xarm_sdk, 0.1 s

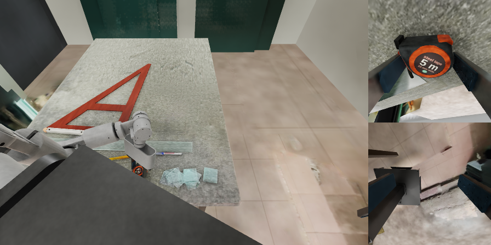R 417 -413 257, 3 3 -100, 1 -100 -3, 94. L 282 399 28, -27 5 -96, -15 -99 -1, 64. Base. Head 28 48. Camera 51 28 814, 58 31 -75, 47 -88 0
right.set_servo_cartesian([416.6, -413.5, 256.9, -178.5, -1.9, 0.8])
right.set_gripper_position(850)
left.set_servo_cartesian([281.8, 398.7, 28.5, -179.4, 15.8, -8.2])
left.set_gripper_position(582)
base.move(0.0, 0.0, 0.0)
head.move(28.5, 48.4)

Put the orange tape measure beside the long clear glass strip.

left.set_servo_cartesian([282.4, 398.9, 29.7, -179.4, 15.8, -8.2])
left.set_gripper_position(211)
